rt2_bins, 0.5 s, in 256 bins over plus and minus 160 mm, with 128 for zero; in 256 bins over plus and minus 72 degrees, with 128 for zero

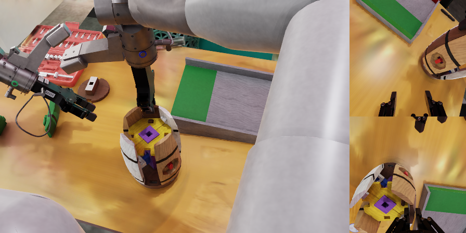R 460 -22 168, 2 -1 -100, 99 11 2, 11. L 481 140 100, 5 -74 -67, -79 -44 43, 51. Camera 12 -202 725, 60 17 -78, 19 -98 -8

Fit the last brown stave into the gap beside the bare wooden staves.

0 127 128 153 128 128 129 196 122 167 126 142 114 94 132
